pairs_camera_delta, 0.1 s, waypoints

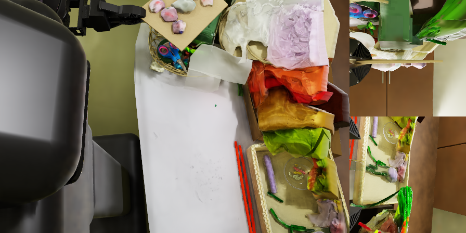R 168 313 618, 77 0 64, 23 93 -27, 94. L -95 -289 899, 100 -2 -4, -4 -29 -96, 6. Camera 922, 0 -29 -96

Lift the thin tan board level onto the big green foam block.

L: position x=+0 y=-10 z=+9 rotation rx=+0.1 ry=-0.6 rz=-1.6 grip=-6
